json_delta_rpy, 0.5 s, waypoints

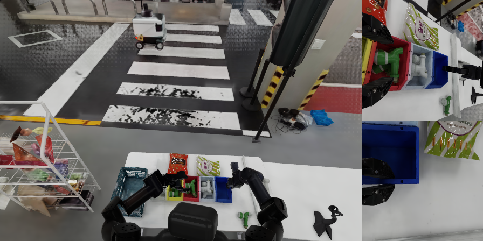R 496 -324 67, 18 0 -98, -2 -100 0, 10. L 474 1 147, 22 -67 -71, -98 -17 -14, 74. Camera -100 46 1386, 70 1 -72, 3 -100 1

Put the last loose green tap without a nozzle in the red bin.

{"right": {"position": {"x": 0.2, "y": -0.3, "z": 0.3}, "rotation": {"roll": 0.3, "pitch": 0.2, "yaw": 0.1}, "grip": 0.00}, "left": {"position": {"x": -28.5, "y": 17.2, "z": 54.0}, "rotation": {"roll": 5.5, "pitch": 0.7, "yaw": 0.0}}}
